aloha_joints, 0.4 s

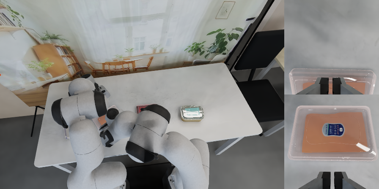R joints 71 31 -18 -131 27 174 43, 376 194 69, 22 13 -97, 53 -85 0, 5. L joints 4 31 4 -117 -10 135 29, 539 297 73, -21 -11 -97, 53 -85 -2, 5. Camera -131 20 1182, 55 -4 -83, -10 -99 -2
[0.067, 0.534, 0.076, -2.049, -0.170, 2.349, 0.504, 0.06, 1.234, 0.537, -0.312, -2.293, 0.474, 3.029, 0.749, 0.06]

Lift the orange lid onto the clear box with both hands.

[0.074, 0.550, 0.070, -2.034, -0.186, 2.346, 0.524, 0.08, 1.222, 0.536, -0.305, -2.293, 0.476, 3.021, 0.746, 0.08]
